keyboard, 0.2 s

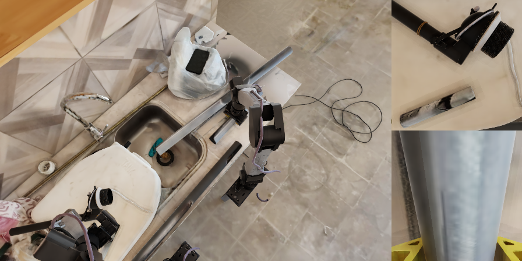R 182 1046 444, -1 100 -4, 73 -2 -68, 42. L -308 748 -39, -34 88 32, 70 1 72, 94. Camera 1071, 0 94 34, 100 0 0

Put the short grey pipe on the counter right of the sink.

R> x42
